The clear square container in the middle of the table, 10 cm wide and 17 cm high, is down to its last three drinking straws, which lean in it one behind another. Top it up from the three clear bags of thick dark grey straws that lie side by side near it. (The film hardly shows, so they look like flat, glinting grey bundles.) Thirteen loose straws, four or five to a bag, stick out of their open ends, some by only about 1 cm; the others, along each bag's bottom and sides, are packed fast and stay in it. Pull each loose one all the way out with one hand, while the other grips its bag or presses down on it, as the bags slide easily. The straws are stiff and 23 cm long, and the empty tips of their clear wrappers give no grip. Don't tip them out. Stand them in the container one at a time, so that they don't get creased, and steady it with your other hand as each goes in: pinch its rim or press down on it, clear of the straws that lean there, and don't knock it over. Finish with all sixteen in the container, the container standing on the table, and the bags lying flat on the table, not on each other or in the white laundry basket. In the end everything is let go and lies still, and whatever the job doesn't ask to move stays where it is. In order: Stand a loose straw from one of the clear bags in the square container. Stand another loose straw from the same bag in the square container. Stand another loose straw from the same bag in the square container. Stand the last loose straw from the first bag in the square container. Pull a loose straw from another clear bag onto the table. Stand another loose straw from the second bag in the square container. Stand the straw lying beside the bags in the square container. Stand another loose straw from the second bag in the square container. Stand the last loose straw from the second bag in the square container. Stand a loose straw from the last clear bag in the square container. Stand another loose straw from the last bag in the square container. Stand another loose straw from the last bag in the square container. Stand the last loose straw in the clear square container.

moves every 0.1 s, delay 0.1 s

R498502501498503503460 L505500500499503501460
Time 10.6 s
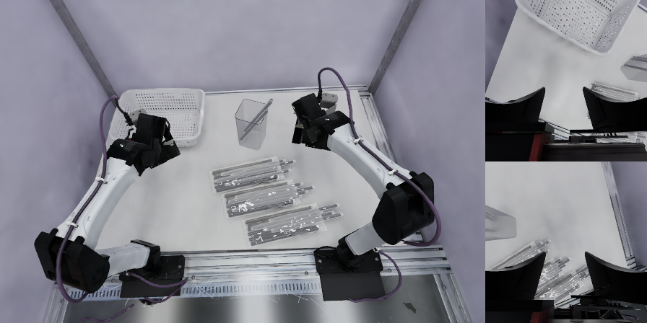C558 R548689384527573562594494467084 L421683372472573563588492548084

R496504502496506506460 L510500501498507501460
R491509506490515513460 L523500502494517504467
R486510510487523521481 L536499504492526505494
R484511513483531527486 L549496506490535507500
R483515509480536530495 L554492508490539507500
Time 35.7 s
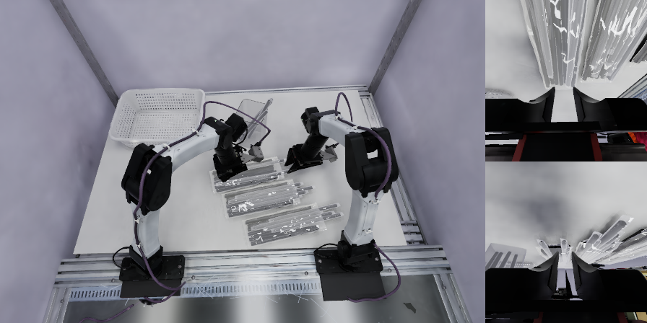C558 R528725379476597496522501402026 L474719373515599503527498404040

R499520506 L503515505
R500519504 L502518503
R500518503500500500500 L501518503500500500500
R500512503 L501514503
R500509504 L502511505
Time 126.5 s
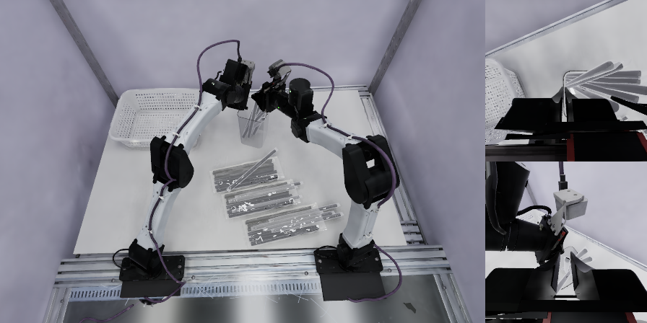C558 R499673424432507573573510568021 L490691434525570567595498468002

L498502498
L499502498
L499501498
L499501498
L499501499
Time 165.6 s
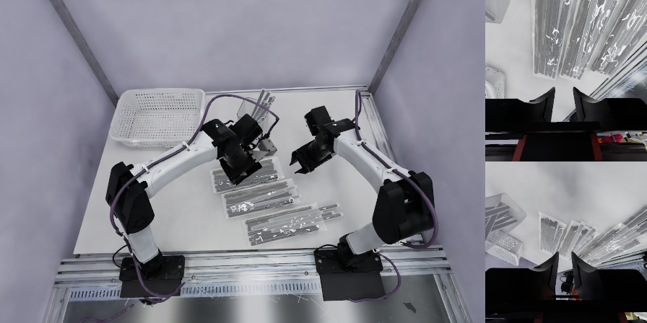C558 R532708364483597518541524412026 L483703355517598513545504411040

R509552465471521509500 L505553480494521504500
R504535478480516507500 L507542487495516502500
R499516490489511505500 L507525492497511500500
R498506495493507504500 L504512494498507499500
R499502494494505502500 L502506493499504499500
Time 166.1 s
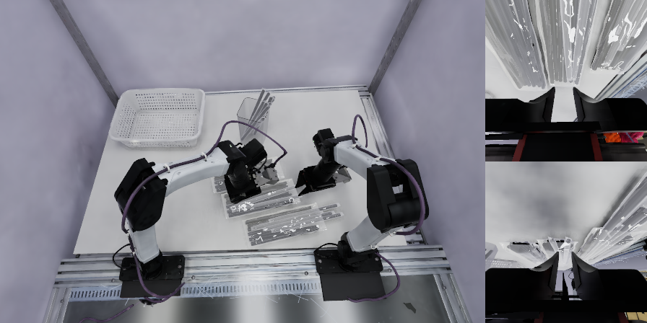C558 R535722357477597500525506403026 L484717351515599506529501404040

R501502492494505502500 L500505492498503500500
R502503491493505501500 L499505491498502501500
R502503490493504501500 L498504491497502501500
R502502491493503500500 L498504492497502501500
R501501491494502500500 L498502494
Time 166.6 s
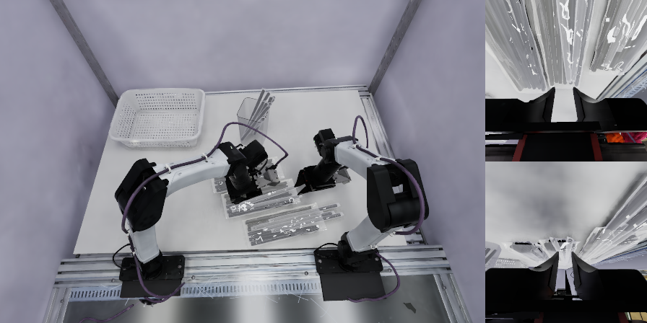C558 R535723357476597500522505403026 L485718350516599505527500404040

R501501493495501500500 L498501496
R501500496 L499500498
L499500498
hold
L498500499
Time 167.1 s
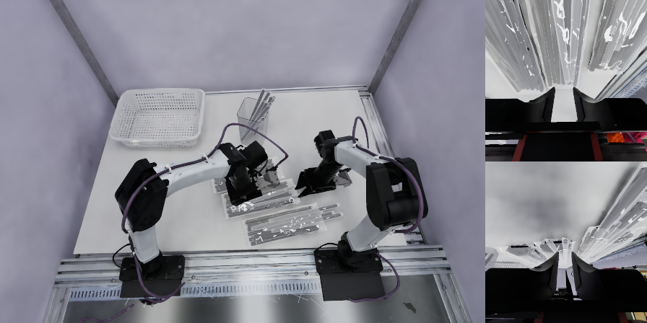C558 R535723355476597495521500402026 L485718349516599504526499403040

L498500499
R499499502
R499499502
hold
R500499502
hold
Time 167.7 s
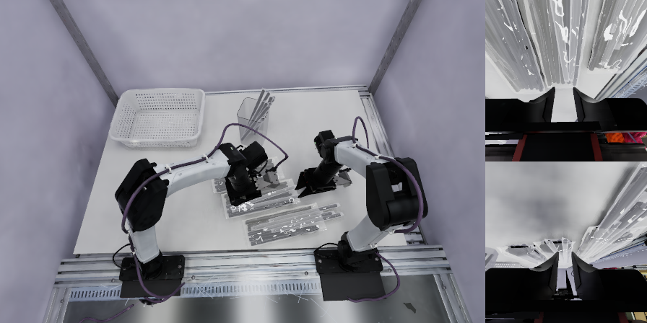C558 R535723355476597495521501402026 L484718349515599503526499403040

R500499502
R499503503502500500500 L502503502501500499500
R499506505503500500500 L503505503
R499510504 L503509503
R499515503 L504512503
R499518500 L504515504
R500519499 L504515504
R500517497 L504514504
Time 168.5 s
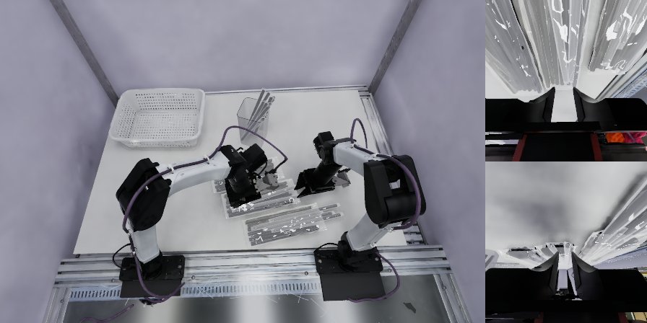C558 R535727356476597496521501402026 L484722348514599502526499403040

R500516496500500499500 L503512503
R500512496 L504508504
R500508498 L504505504
R500506498 L504504504
R500505497 L504504504
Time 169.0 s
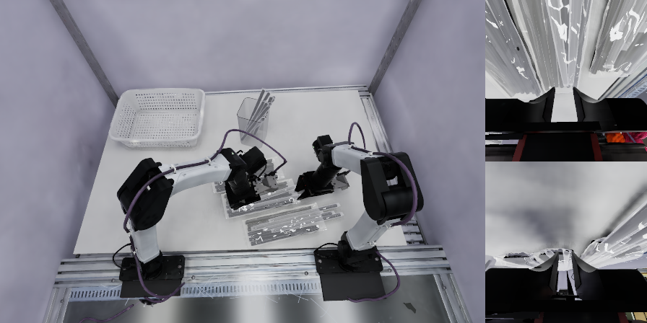C558 R535730355476597496521501402026 L483724348514599502526499403040

R500505497 L504504504
R500505496 L504504504
R501504497 L504504504
R501502499 L504504504
L504503504
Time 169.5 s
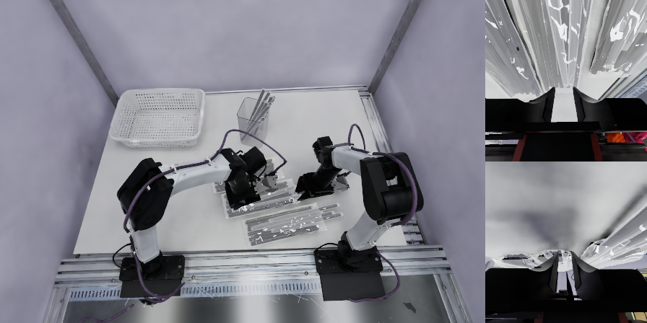C558 R535731355476597496520501402026 L483724348514599502526499403040

L504503504
L504503504
L504503504
L504503504
R500500500500500500474 L504503504
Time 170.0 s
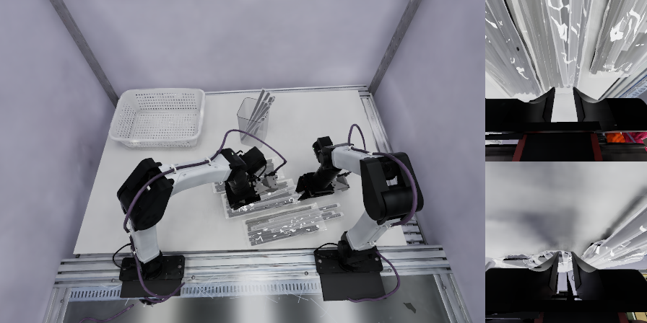C558 R535731355476597496520501402026 L483724348514599502526499403040

R500500500500500500474 L504503504
R500500500500500500484 L504503504
R500500500500500500493 L504503504
R500500500500500500493 L504503504
R500500500500500500493 L504503504
L504503504
L504503504
R506494501 L504503504
R512489502 L504503504
R534487507500499499492 L504503504
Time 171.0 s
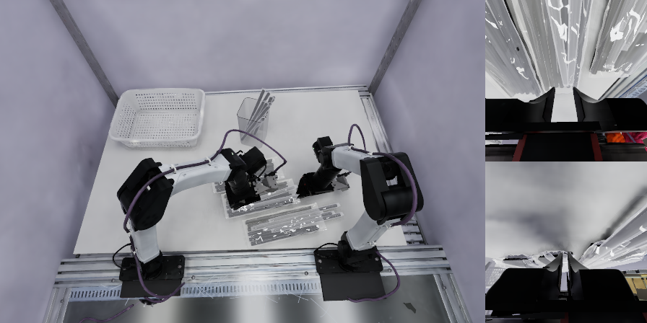C558 R536731355476597496520501402008 L483724348514599502526499403040

R555485513501499498492 L504503504
R573482519503497496493 L504503504
R579482518504494495493 L504503504
R578475514510491490493 L504503504
R576468510515489487493 L504503504
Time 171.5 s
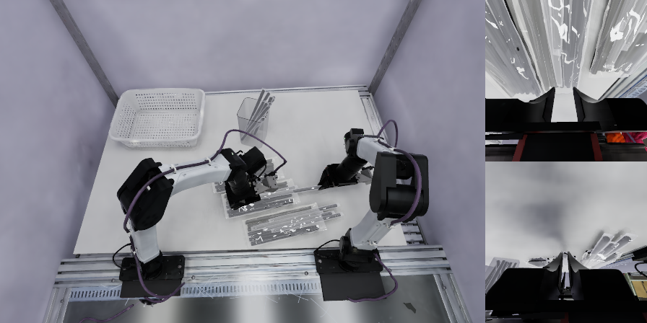C558 R562726363480598502512504401008 L483724348514599502526499403040

R564450508523486482492 L504503504
R556433511531484477493 L504503504
R538417514536481476492 L504503504
R525411516537480477492 L504503504
R508410517533478482492 L502501502
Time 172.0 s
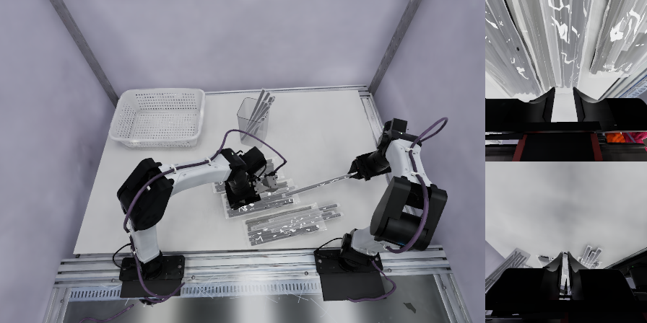C558 R580701366502592539531537413008 L483724348514599502526499403040

R496412518530477485492 L500499501
R487412518529476488492 L500491504503497497500
R480411519529475489492 L501483507504494496500
R475409520532473489492 L502458516508486491500
R472407523534471488493 L503434524513478486500
